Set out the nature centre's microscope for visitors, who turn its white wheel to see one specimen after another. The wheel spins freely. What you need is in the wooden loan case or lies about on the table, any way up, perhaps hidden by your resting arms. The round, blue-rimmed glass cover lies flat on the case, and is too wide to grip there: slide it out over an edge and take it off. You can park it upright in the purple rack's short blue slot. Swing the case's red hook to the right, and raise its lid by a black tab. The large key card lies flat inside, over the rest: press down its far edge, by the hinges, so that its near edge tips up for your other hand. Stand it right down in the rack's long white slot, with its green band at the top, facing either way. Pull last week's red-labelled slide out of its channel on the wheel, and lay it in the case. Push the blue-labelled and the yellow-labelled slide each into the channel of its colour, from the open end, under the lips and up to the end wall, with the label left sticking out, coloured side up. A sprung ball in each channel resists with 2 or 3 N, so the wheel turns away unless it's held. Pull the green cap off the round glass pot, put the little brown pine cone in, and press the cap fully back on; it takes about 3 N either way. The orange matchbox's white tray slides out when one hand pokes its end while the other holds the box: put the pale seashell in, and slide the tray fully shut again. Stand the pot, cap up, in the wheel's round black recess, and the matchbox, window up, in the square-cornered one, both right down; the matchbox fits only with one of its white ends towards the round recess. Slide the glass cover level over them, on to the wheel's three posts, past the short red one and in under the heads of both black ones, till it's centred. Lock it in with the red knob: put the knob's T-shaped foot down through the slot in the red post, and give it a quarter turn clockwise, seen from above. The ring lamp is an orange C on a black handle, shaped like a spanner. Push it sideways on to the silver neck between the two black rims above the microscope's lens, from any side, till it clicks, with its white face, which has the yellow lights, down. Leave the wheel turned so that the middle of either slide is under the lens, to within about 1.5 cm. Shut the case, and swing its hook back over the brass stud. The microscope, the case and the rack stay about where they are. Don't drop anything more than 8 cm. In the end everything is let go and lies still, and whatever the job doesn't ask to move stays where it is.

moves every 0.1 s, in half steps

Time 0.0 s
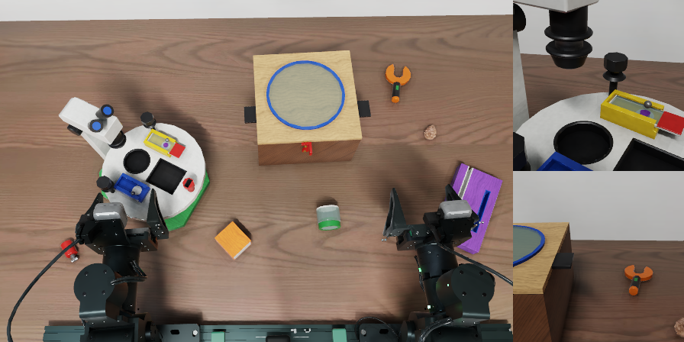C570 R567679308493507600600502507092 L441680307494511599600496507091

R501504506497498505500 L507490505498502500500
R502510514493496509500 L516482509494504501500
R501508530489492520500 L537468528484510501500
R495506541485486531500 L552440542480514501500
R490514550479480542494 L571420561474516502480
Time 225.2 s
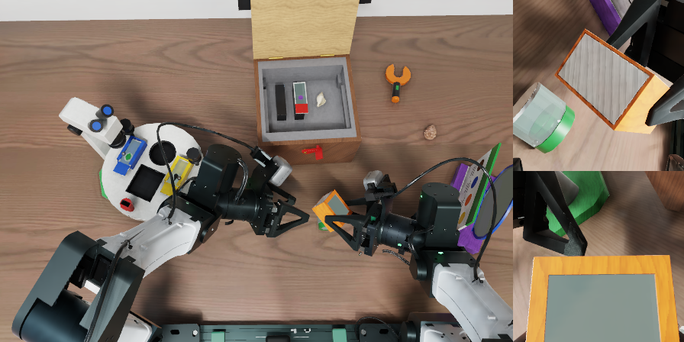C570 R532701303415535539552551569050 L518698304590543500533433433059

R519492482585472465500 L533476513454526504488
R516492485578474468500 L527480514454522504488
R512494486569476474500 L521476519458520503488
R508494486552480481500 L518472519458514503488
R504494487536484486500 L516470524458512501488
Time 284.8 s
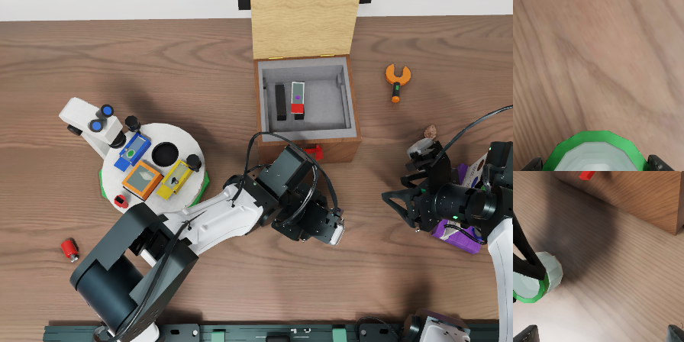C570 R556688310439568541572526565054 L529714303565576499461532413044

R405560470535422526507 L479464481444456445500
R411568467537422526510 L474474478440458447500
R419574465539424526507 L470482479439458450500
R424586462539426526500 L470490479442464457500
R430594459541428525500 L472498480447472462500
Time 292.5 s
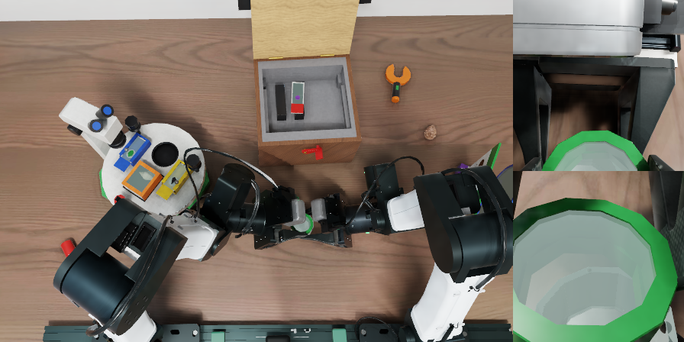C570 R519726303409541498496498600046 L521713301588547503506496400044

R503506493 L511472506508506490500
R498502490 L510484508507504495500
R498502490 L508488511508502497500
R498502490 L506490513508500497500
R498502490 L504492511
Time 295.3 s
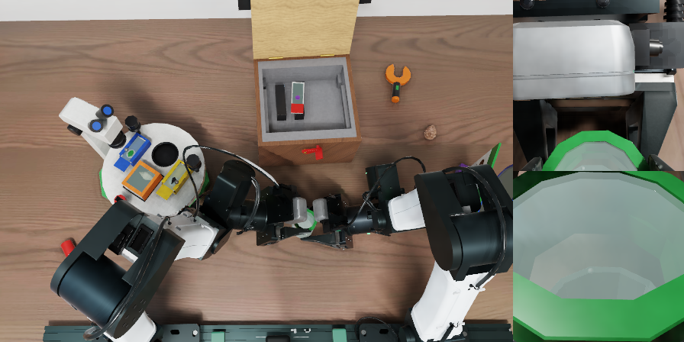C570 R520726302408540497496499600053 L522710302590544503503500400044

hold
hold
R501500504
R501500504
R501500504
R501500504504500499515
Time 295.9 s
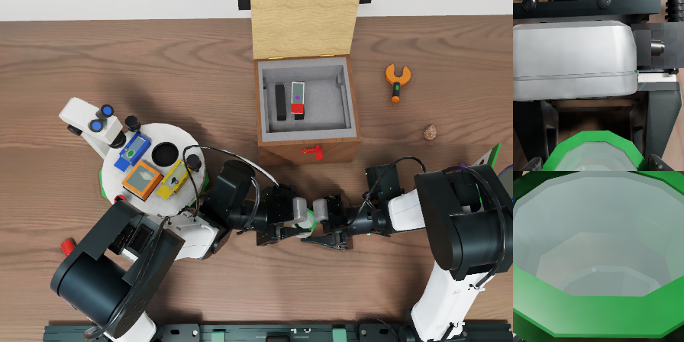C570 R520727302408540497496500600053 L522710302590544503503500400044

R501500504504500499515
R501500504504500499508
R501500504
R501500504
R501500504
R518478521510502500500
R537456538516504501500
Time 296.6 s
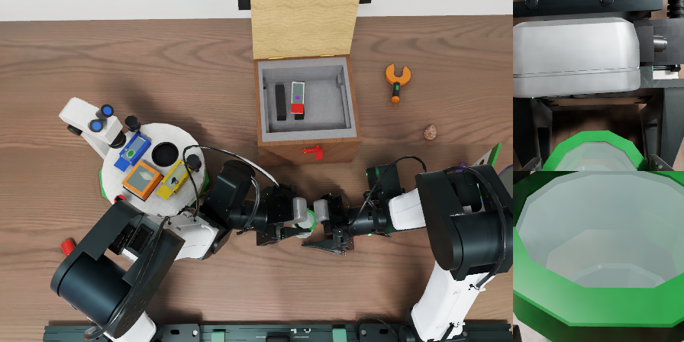C570 R521726301409541496496503600068 L522710302590544503503500400044

R556452533512514498500
R566452531514524498500
R564450540512542498500
R558446543506556501500
R556444551494568503500
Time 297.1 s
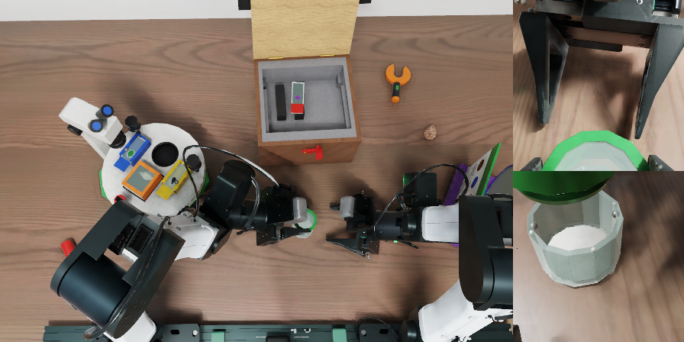C570 R534725303415550515518501598068 L522710302590544503503500400044

R556448553483576507500
R559452557477578508500
R559456557475580508500
R558458565477580508495
R559460569481580507495
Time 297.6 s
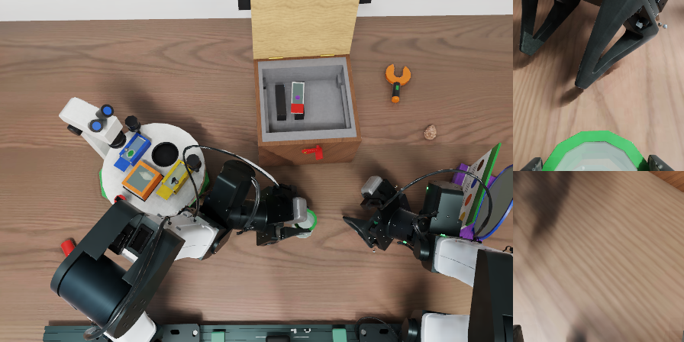C570 R548721313438560550568509573065 L522710302590544503503500400044

R566450586485580507495
R570438602491580506500
R576440611492580501500
R577442615494580499500
R581452606491580497495
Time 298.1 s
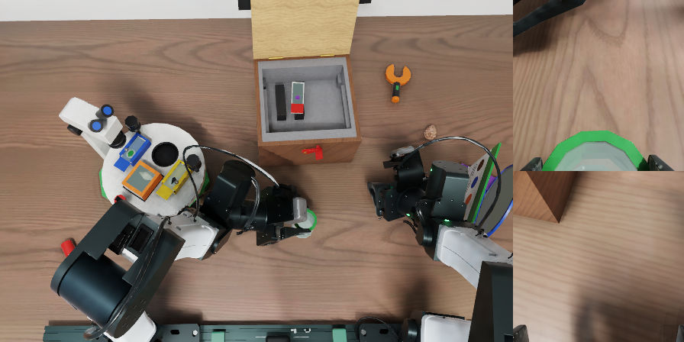C570 R564720326474573563596511527060 L522710302590544503503500400044

R584462601489582496495
R595458603491580493495
R602450610497578492500
R597442605503568491500
R590440596507558491500
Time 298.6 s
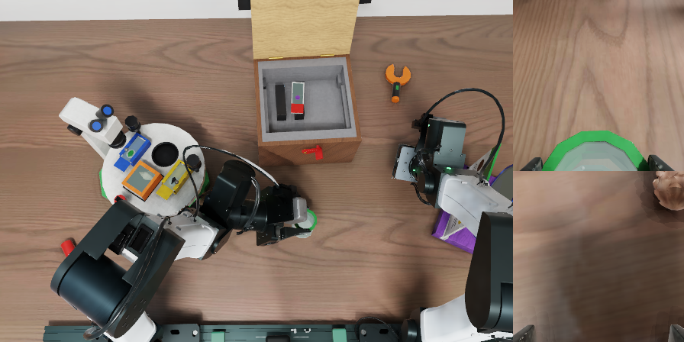C570 R582721340511585552598500479055 L522710302590544503503500400044

R570442577509544494500
R550446565514530498500
R525450550517518503500
R510454545519508505500
R501456540519504507500
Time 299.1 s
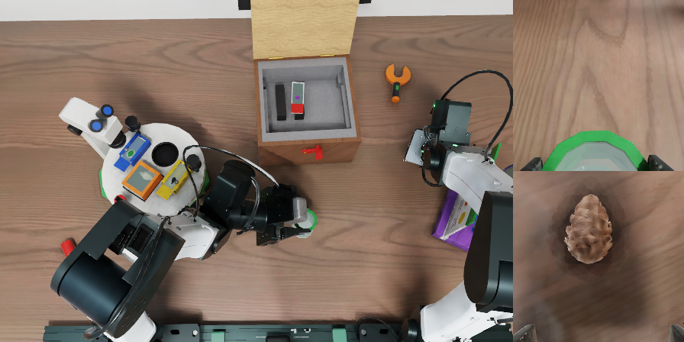C570 R590719344525585546593493463055 L522710302590544503503500400044

R499456541520502509500
R497456541520500509500
R495456541518500509500
R492460538516498509500
R492470526514498508500
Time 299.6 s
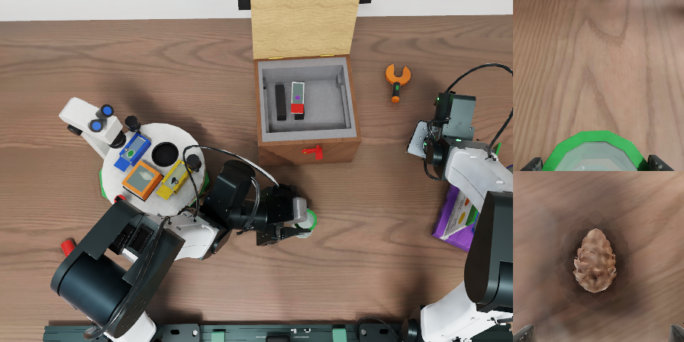C570 R591716347524583550592496461055 L522710302590544503503500400044

R494482511507498505500
R495488505
R499488504
R500488502
R500490502
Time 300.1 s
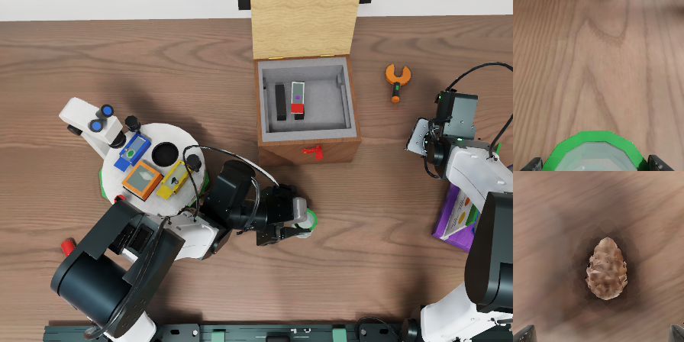C570 R590715349522583552592500462055 L522710302590544503503500400044

R500492502
hold
hold
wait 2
R505506505
R508512511
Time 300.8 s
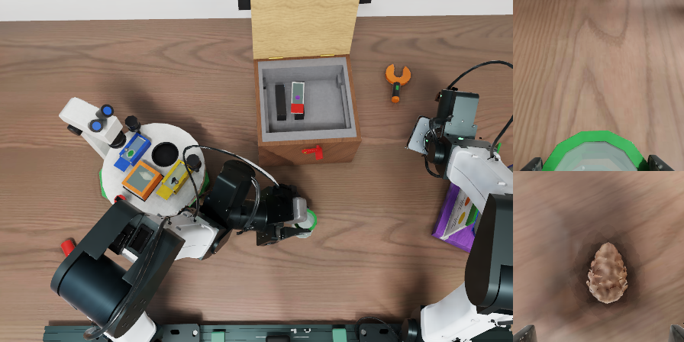C570 R590714349522582553592500462055 L522710302590544503503500400044

R515530528500502500500
R523552541
R520572533494502501500
R513578516492500501500
R504572499490500502500
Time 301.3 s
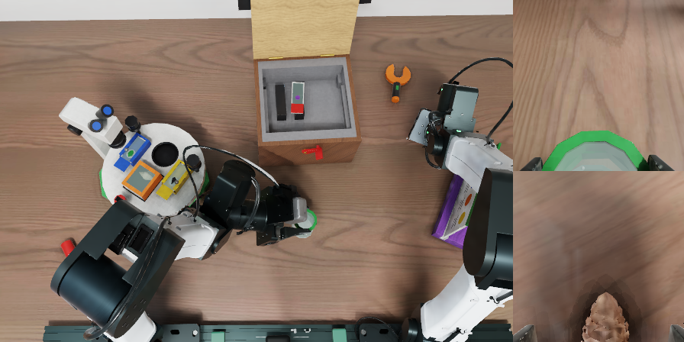C570 R593719356523581555592500460055 L522710302590544503503500400044

R500568488490498502500
R501552492492498501500
R503542493494500499500
R502540489492500501500
R500538490492500501500
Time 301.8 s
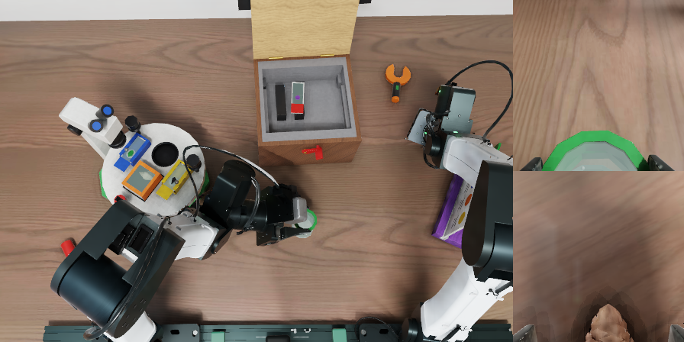C570 R594722358524580555592501460055 L522710302590544503503500400044

R500538488492498499500
R500538488492498499500
R500538488490498500500
R500538486490500502500
R500532488492500501500
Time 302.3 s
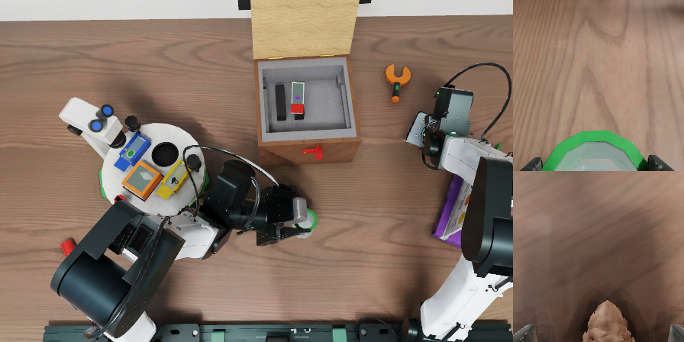C570 R594725357523581554592500460055 L522710302590544503503500400044

R501518492
R501510494
R499506494
R499506496
R499506496
R499506494
R499504496
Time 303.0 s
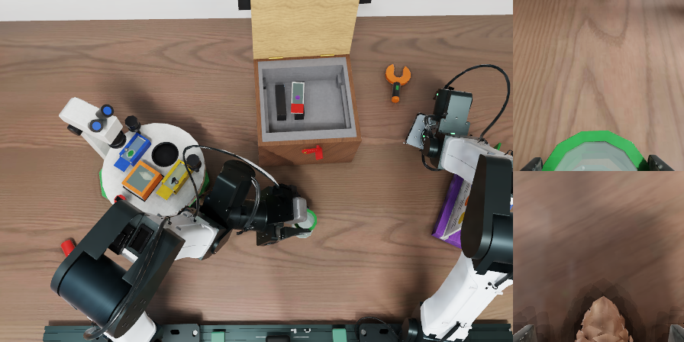C570 R594726357523582553592500460055 L522710302590544503504500400044

R499502496
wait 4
R500500500500500500495
R500500500500500500495
R500500500500500500492
R500500500500500500492
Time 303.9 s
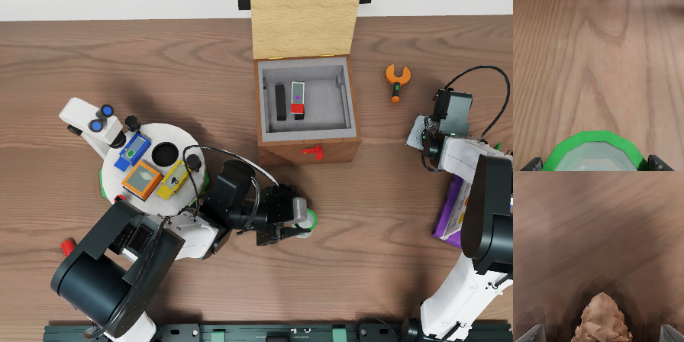C570 R594726356523582552592500460046 L522710302590544503504500400044

R500500500500500500492
R500500500500500500492
R500500500500500500492
R500500500500500500492
R500500500500500500492
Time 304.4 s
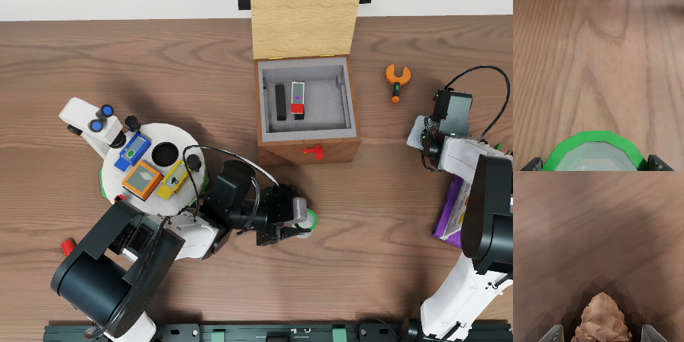C570 R594726356523582552592500460032 L522710302590544503504500400044

R500500500500500500492
R500500500500500500492
R500500500500500500492
R500500500500500500492
R500500500500500500492
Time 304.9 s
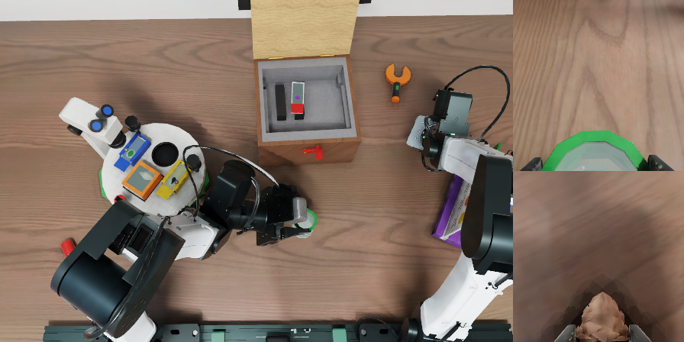C570 R594726356523582552592500460022 L522710302590544503504500400044

R500500500500500500495
R500500500500500500495
R500500500500500500506
hold
hold
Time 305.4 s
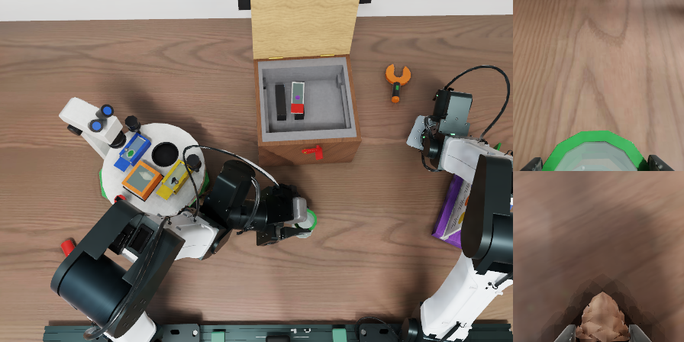C570 R594726356523582552592500460022 L522710302590544503504500400044

hold
R501474508504500499500 L480510481496500503500
R503448516508500499500 L463520460493500505500
R491440508506496499500 L430518433493500505500
R480432503506492499500 L412504416
R451430486512480498500 L417488421505506495500
R427436464514468498500 L429488427507508495500
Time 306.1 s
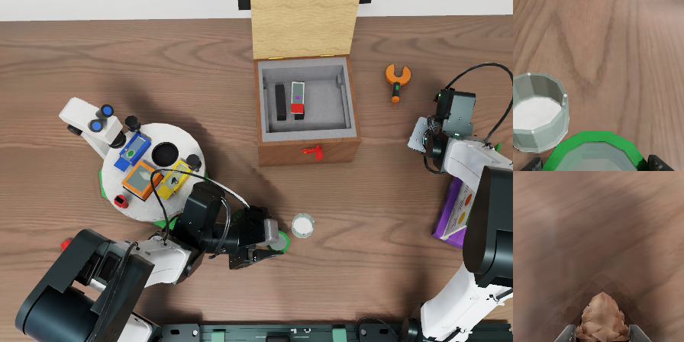C570 R591722352521583552593499464022 L507714291588548504508494401044

R391448432510452498500 L455484453509510492500
R372456417508442499500 L476474476515510491500
R365456410508438499500 L492478487513510492500
R363456410508436501500 L498486486509508494500
R364460408508438501500 L499494484503508495500
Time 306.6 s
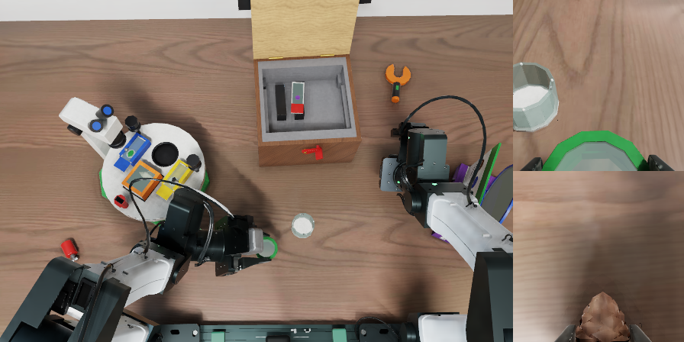C570 R567716331501582557600499499022 L503711288589545505506498400044

R365466401506438501500 L497496484504506497500
R369470399504440501500 L498496486502506498500
R373472398504442501500 L498496486
R376472402504444501500 L500496488
R379474401504446501500 L498498490
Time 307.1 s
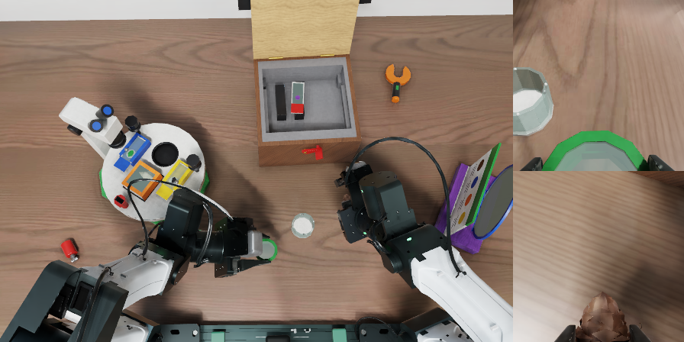C570 R543712311479582553593499538022 L503710287590544503504500400044

R398476416505456503500 L499500494
R415478429503466504500
R445484453502480502500
R464486470502490502500
R482484489
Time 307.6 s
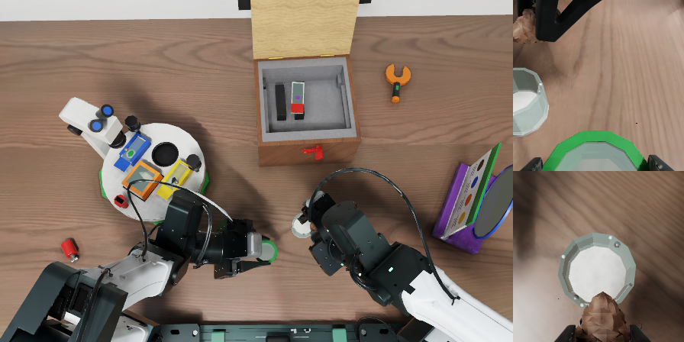C570 R526711296465583544578500563022 L503710287590544502503499400044

R491484497
R496484503
R496484503
R496486501
R496486501
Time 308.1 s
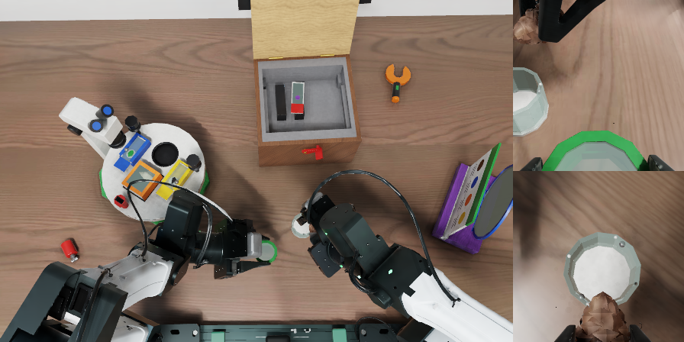C570 R525710296465582545578499562022 L503710286590544502503499400044

R496486503
R496490503
R496492503
R494492503
R496492503
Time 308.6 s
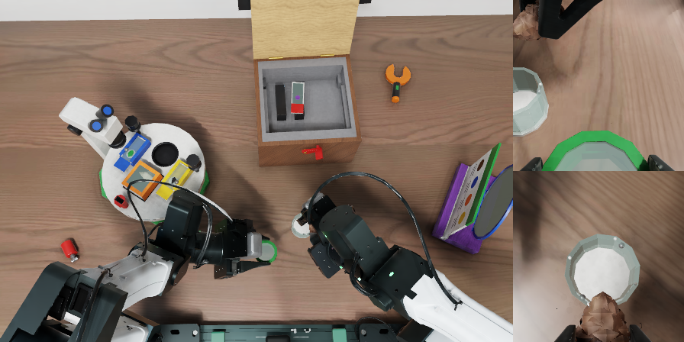C570 R525710296465582546579499561022 L503710286590544502503499400044

R496494503
R497494505
R497494505
R497494505
R496496503
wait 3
R497510509498500498500
R494518515
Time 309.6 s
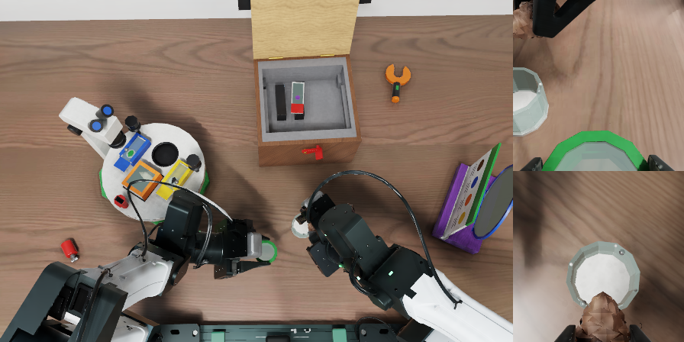C570 R524709297465581546579499561022 L503710286590544502503499400044

R484530527
R478538534
R491554518493500495500
R508564499488500492500
R516558489491500493500
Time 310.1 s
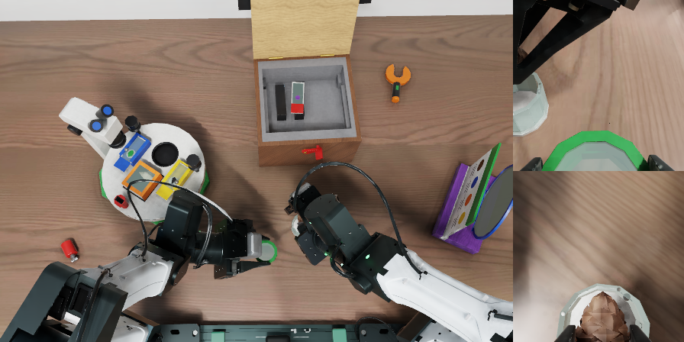C570 R520716302466582546579499561022 L503710286590544502503499400044

R519554482491498493500
R512534488495498497500
R501512496500496500500
R501508496
R505512491
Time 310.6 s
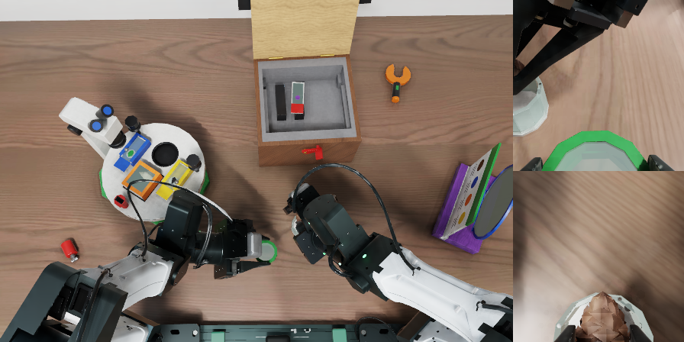C570 R520717303465581547579499561022 L503710286590544502503499400044

R505512491
R507514491
R507514491
R507514491
R506514489
R508514488
R507514491
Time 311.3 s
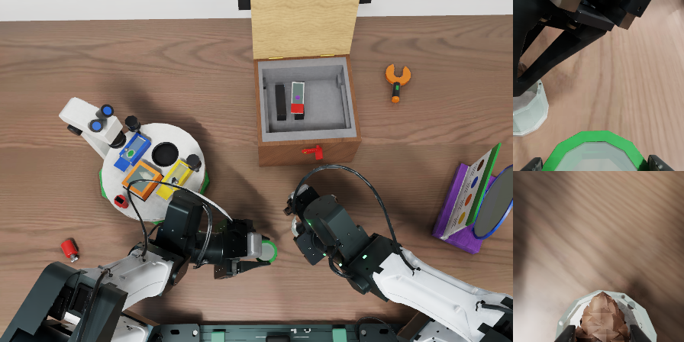C570 R520718303464581547579499562022 L503710286590544502503499400044

R505510495
R504504497
hold
hold
hold
R502500502500502500517
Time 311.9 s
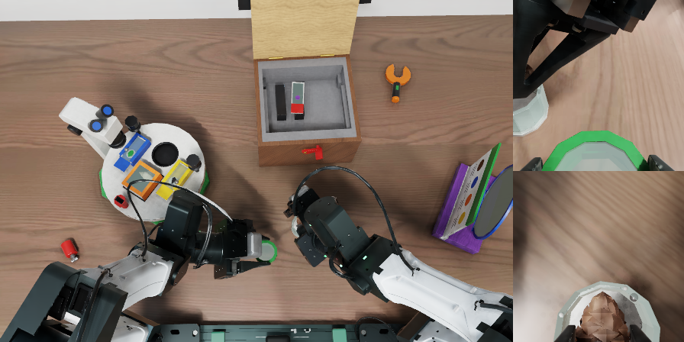C570 R520719302465582546578499562025 L503710286590544502503499400044

R502500502500502500517
R502500502500502500510
hold
hold
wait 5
R496480503503500504500
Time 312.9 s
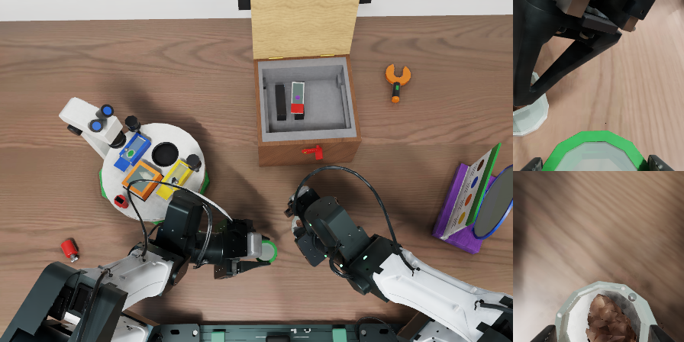C570 R520719302465582546578499562038 L503710286590544502503499400044

R493460505507500507500
R510458496510492510500
R522462488513482514500
R544468474518466519500
R550470463524450522500
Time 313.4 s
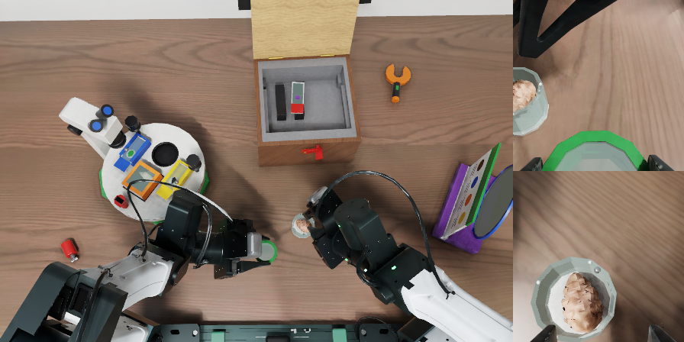C570 R528713301457575550577501564038 L503710287590544502503499400044

R542464460526440524500 L520494513502502500500
R525464457528434524500 L539488528502504500500
R508462464526436522500 L569486547502506498500
R497458472526442520500 L586490552498508498500
R487468474521452517500 L584506552494504501500
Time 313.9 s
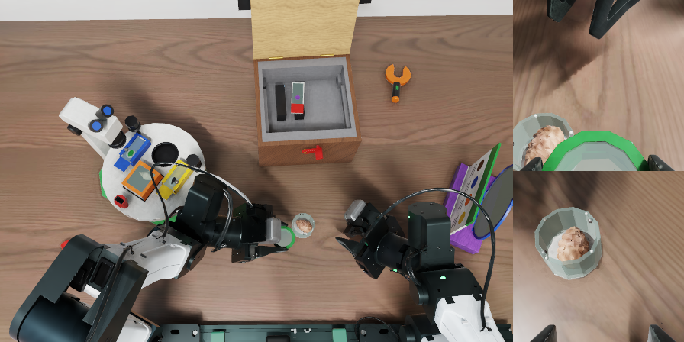C570 R539710296437564544559502580038 L513708294590543500499502400044

R484474480519462515500 L576516554494500501500
R484476489516472509500 L555520549494496503500
R485480493509482507500 L538520542494494503500
R487482498509488505500 L521522525496494503500
R490484502507492505500 L512526510
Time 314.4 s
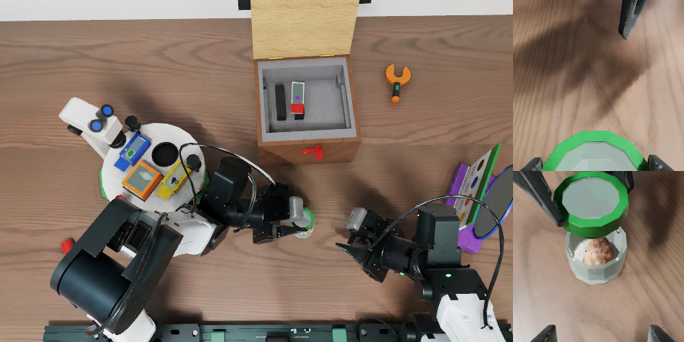C570 R538709294430560540550500587038 L521711303590543502502501400044

R492486501505492503500 L508528501
R492486501505494503500 L508524497
R494486503505496503500 L507518495
R497488505 L507514495
R497490505 L507512495
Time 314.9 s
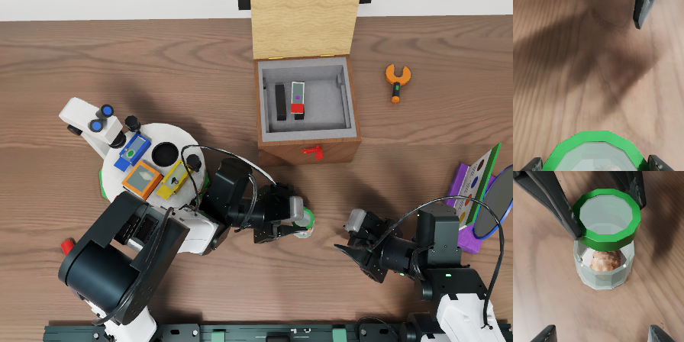C570 R537708293428558539547500588038 L521713303590544502503500400044

R499490506 L507512493
R501494504 L507512495
R500496502 L505508495
L504504499
hold
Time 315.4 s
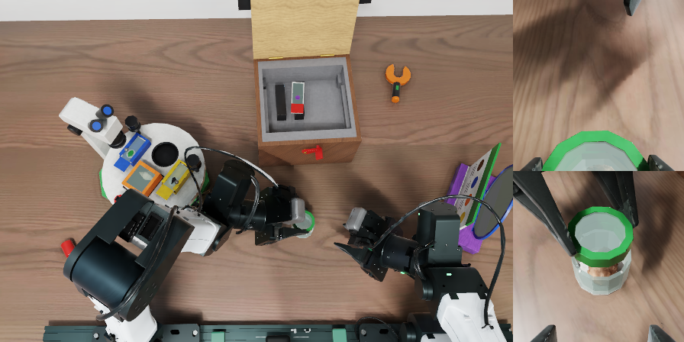C570 R537707294428557539547499588038 L522715302590544501502499400044

hold
hold
hold
hold
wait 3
L497506494
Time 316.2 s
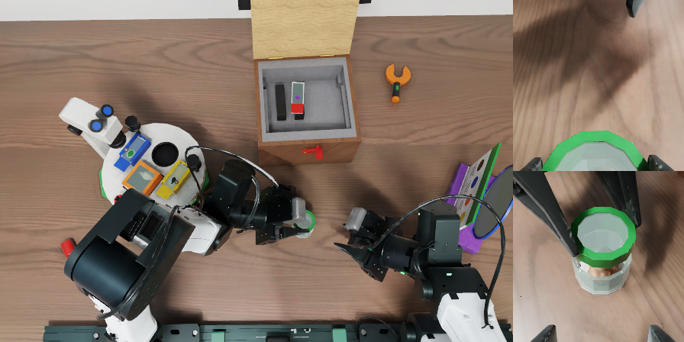C570 R537707294428558539547500588038 L522714303590544501502500400044

L494512489498500500500
L491518485
L489524482492500503500
L488528480493500505500
L488528478493500505500
